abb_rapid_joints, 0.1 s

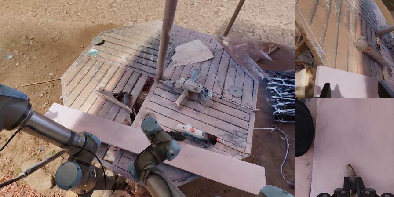R joints -27 -96 -123 -61 82 144, 331 -26 71, 3 -24 -97, -99 -16 1, 14. L joints 7 -116 -85 -115 55 91, 227 801 189, 66 -51 -55, 6 -69 72, 71. Camera 94 -50 1015, 46 21 -86, 41 -91 0
T_ROB_R: MoveAbsJ [-26.5,-96.1,-123.0,-61.1,82.1,144.2], vmax, fine, tool0;
T_ROB_R: g_MoveTo 13.8;
T_ROB_L: MoveAbsJ [7.1,-116.0,-85.2,-114.6,55.4,90.7], vmax, fine, tool0;
T_ROB_L: g_MoveTo 70.8;

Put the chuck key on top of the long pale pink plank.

T_ROB_R: g_MoveTo 34.3;
T_ROB_L: g_MoveTo 71.1;
